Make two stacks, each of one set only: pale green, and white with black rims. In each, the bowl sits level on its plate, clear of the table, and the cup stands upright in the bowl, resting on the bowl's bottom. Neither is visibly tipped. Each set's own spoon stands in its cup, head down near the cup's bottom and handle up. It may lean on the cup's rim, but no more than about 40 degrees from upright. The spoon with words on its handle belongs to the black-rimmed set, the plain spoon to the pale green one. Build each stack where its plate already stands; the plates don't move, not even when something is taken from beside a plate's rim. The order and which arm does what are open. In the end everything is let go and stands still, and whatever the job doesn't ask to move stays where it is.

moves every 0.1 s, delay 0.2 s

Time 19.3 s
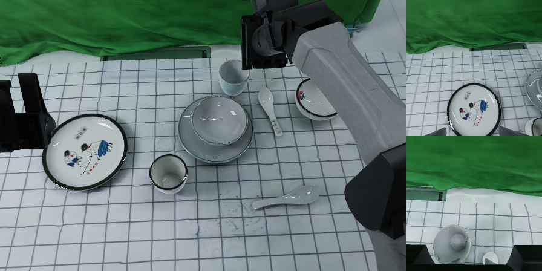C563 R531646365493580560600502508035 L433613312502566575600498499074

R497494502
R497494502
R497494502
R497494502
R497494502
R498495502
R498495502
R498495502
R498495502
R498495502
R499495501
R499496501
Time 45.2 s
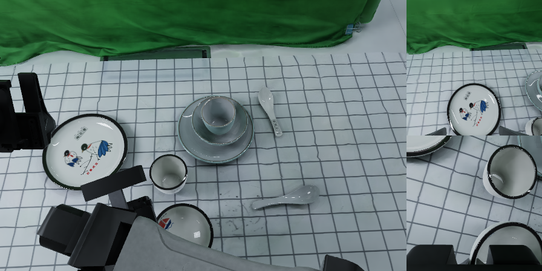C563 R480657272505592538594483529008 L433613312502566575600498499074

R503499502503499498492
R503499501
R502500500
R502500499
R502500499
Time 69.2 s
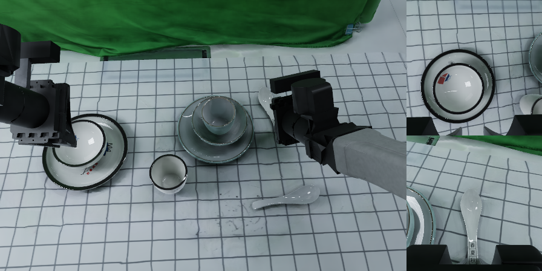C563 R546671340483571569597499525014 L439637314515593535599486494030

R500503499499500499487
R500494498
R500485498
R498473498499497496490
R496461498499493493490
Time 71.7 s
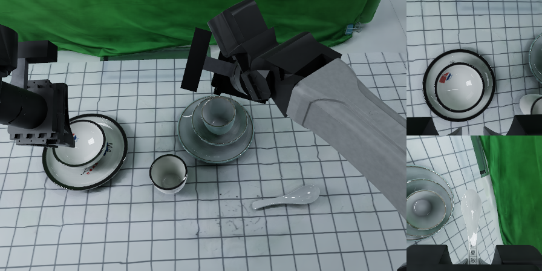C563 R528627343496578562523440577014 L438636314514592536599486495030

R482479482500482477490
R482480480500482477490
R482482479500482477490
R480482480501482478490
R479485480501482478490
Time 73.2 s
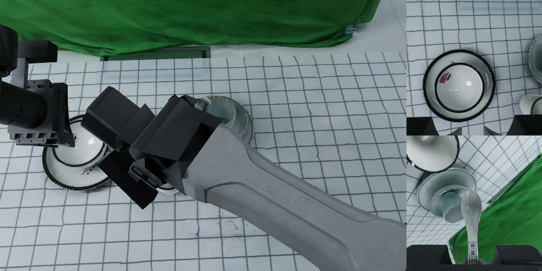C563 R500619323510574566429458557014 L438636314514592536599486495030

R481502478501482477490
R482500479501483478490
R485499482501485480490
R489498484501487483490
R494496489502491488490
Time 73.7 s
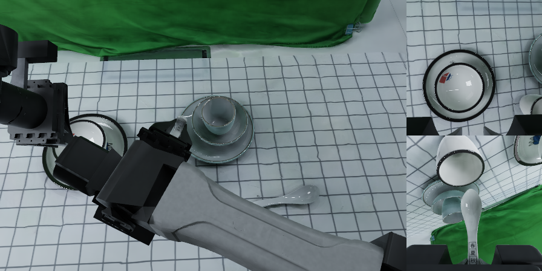C563 R491622315513571569411478539014 L438636314514592536599486495030

R496495490502492490490
R496495491502493491490
R494495490502493491490
R492494489502493492490
R492496489502493492490
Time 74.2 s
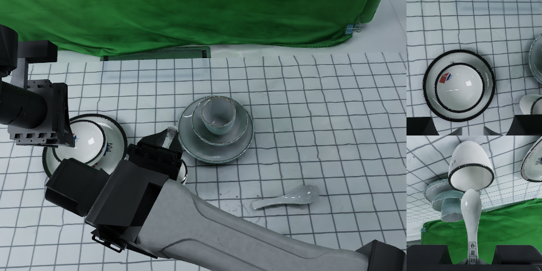C563 R488624312514569570405490529014 L438636314514592536599486495030

R493496489501493492490
R495495491501495493490
R498494493501496495490
R499494495502498497490
R499492495502498498490
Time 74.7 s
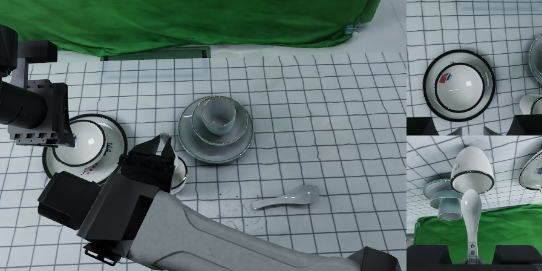C563 R485624310514568572403497523014 L438636314514592536599486495030

R500491495
R500492495
R500492495
R501493497
R502494498
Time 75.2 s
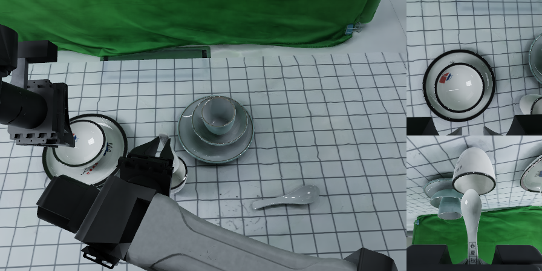C563 R485624309515568572402500521014 L438636314514592536599486495030

R502494500
R502495500
R502495500
R502495500
R501495500
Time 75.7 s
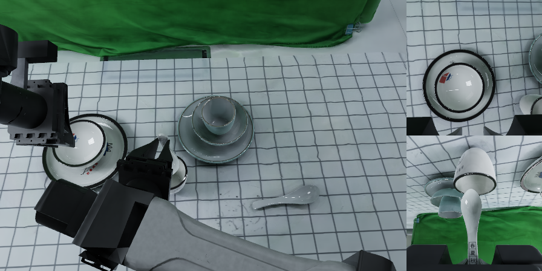C563 R485624309516567573402501520014 L438636314514592536599486495030

R501496500
R501497500
hold
hold
hold
hold
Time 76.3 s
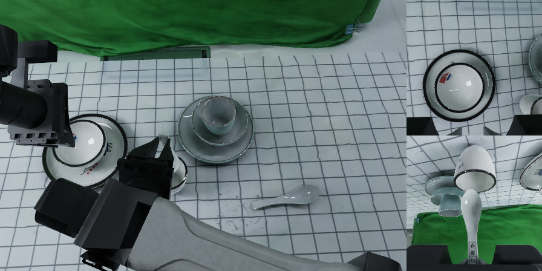C563 R485622308515567573402500520014 L438636314514592536599486495030

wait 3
R499510500
R499520500
R499530501
R497532502
R494525503502500505490
R492519503502500506490
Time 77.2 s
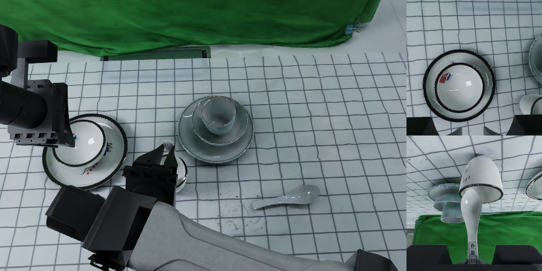C563 R487630308518567572402504520014 L438636314514592536599486495030

R492514503502501506490
R493512503502501505490
R495513502501501504490
R496514502
R496514502
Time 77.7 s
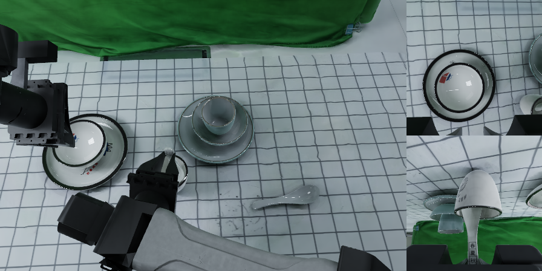C563 R486637308516567573402501520014 L438636314514592536599486495030

R496514502
R496515501
R497517501
R496514501
R496512502
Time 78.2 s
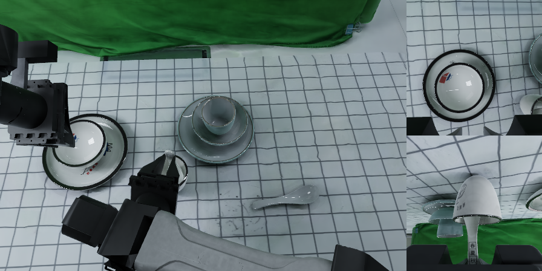C563 R486639308515567573402500520014 L438636314514592536599486495030

R496510501
R497510501
R497510501
R497511501
R498510501
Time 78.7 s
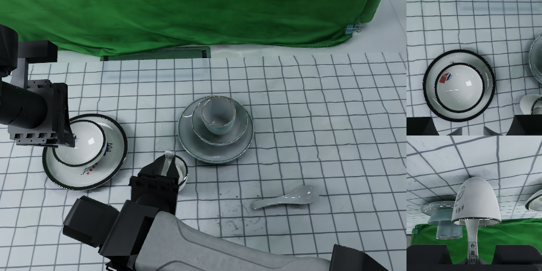C563 R486640308515567573402499520014 L438636314514592536599486495030

R498510501
R499509500
R499506500
R499502500
hold
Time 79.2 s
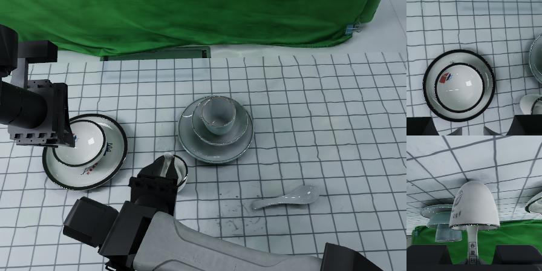C563 R485643308515567573402499521014 L438636314514592536599486495030

hold
hold
R500499500500499500518
R500499500500500500518
R500499500500500500517
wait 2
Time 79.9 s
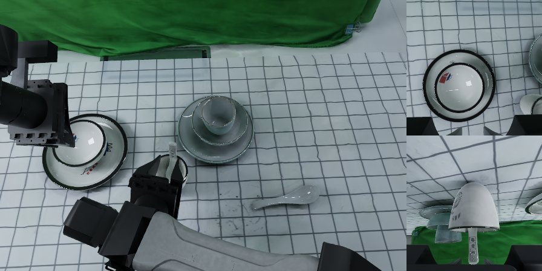C563 R485643309515567573402499521032 L438636314514592536599486495030

hold
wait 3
R499492494
R497485488
R502476479499504502500
R505470472498507504500
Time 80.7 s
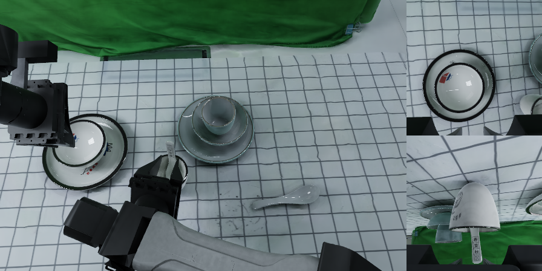C563 R485643308515567573402500521030 L438636314514592536599486495030

R520478472495514505500
R535487476493519506500
R547497479491523507500
R550500480491525508500
R552498481491526510500
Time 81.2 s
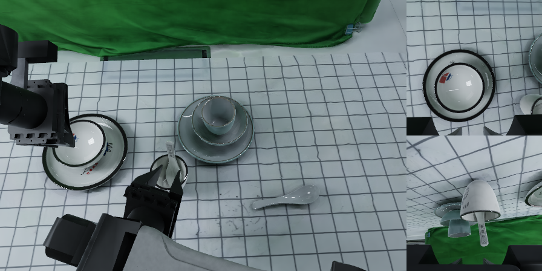C563 R488637300520570568405496532030 L438636314514592536599486495030

R552496481492527511500
R551496481492527511500 L510502496500499501506
R549497480492527511500 L519504493500498502506
R546499480492525510500 L532506489501496503500
R544500480493524510500 L540503487502495502500
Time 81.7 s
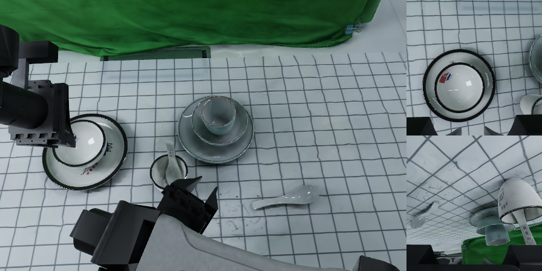C563 R505638294532579553420493559030 L439637314513593535599487496034

R533499484495519509500 L532497491504494501500
R530498484495518509500 L531493493506492501500
R528498485495517509500 L532494494507491501500
R529499486495517508500 L532496493506491502500
R531498486495518508500 L537497490505491501500
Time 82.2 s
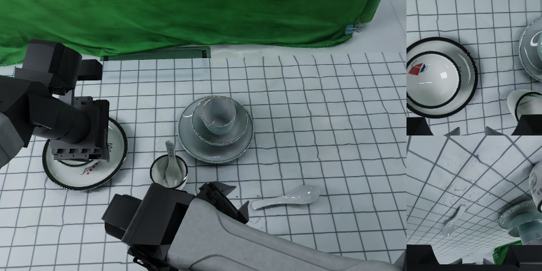C563 R518640289536585538438492578030 L454641309509594532600491497036

R532499485495519509500 L537497490505490501500
R529499486495517508500 L531498492504490501500
R528499485495517508500 L529499492503491501500
R526499486496516508500 L524501494503491501500
R525500486496516508500 L522502496502492501500
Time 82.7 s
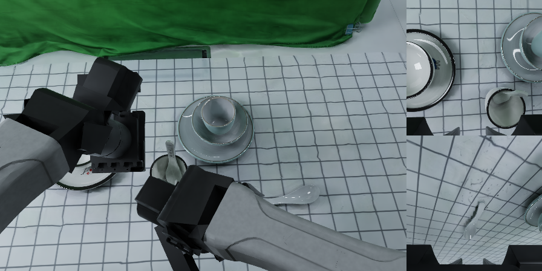C563 R530641286537590524456494590030 L469643304504593536600495502036

R518499489497512506500 L515500498502494501500
R514498491498510506500 L508498501502495500500
R512499492498509506500 L503494504502496499500
R513499492499508505500 L502493504502497499500
R512498494499508505500 L502494503
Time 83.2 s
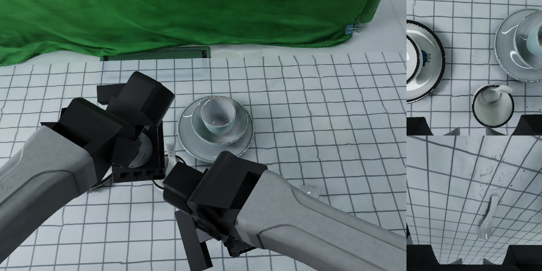C563 R537642282535593513471497596030 L475645302500593536600497507036

R510498494500507505500 L502493503
R510498495500507505500 L502494503
R510498495500507505500 L502495502
R509498496500506505500
R506498497501504504500
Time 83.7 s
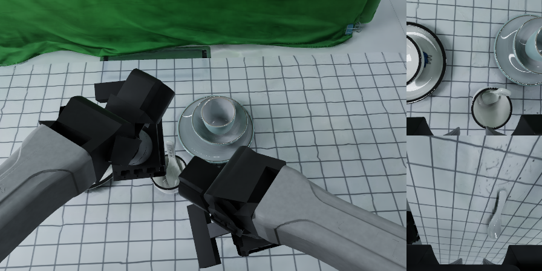C563 R542642280534594508479500598030 L476643303500592538599496509036

R503498498501503504500 L499501498
R502498498501502503500 L500501498
R501497499501502503500
R502497499502502503500
R502497500502502503500
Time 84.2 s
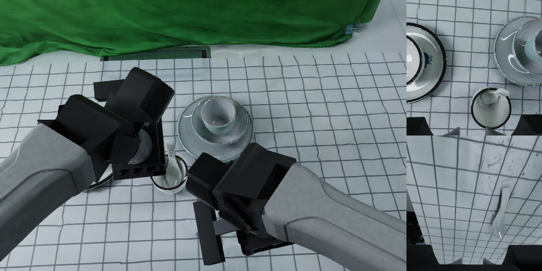C563 R543642279533594506482501598030 L476643303500592538599496510036

R502498500502501502500
hold
hold
hold
hold
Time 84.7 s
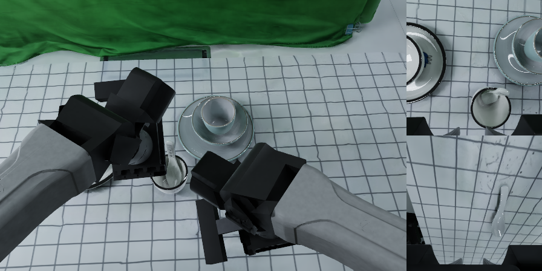C563 R544641279531595507483499599030 L476643303500592538599496510036

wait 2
L499509502
L499517505
L499527507
L499535510
L500532511
L501527513
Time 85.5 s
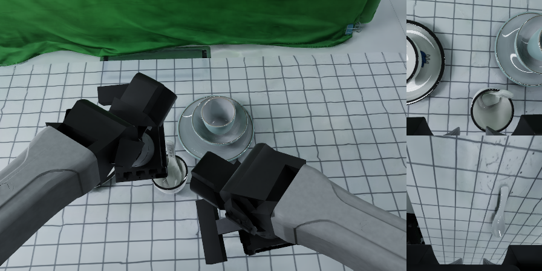C563 R544642279531595507483499599030 L476648303500593537599497510036

L501518513503500498500
L500512512503500498500
L499508509502500498491
L498505507501500499491
L497505504
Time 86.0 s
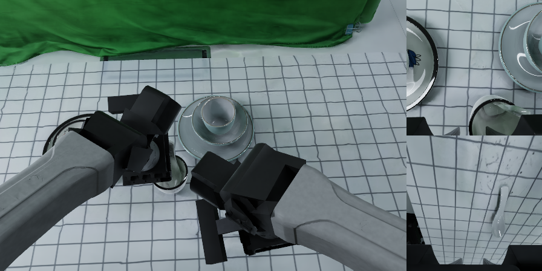C563 R544642279531595507483499599030 L476656305499593537600497509033

L497505503
L497504503
L497504503
L497504502
L498503500
